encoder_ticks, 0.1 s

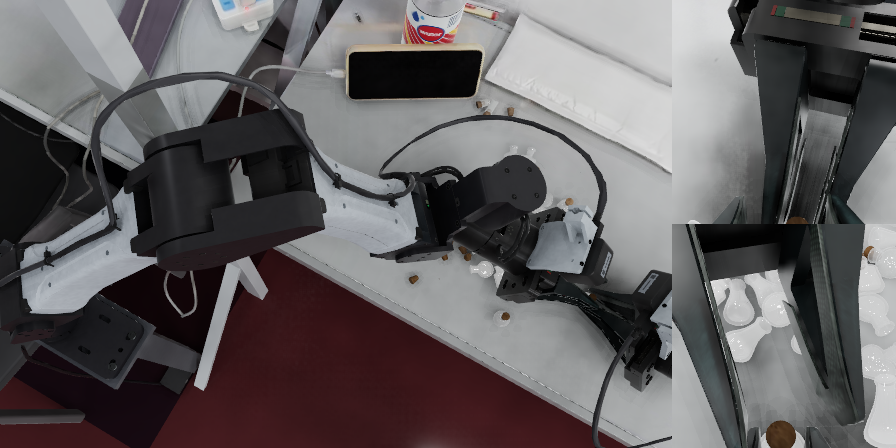R joints -12 113 47 -25 -64 -90, 304 -220 17, 18 88 -44, 98 -21 -1, 17. L joints -50 138 79 36 34 10, 310 -203 40, 7 -95 -32, -99 -9 5, 29. Camera 58 -22 795, 23 13 -96, 49 -87 0
1911,3334,2588,1765,1324,1027,17,1480,3616,2950,2455,2433,2159,29

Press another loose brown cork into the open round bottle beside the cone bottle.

1911,3333,2589,1764,1323,1026,39,1477,3607,2955,2447,2436,2161,30
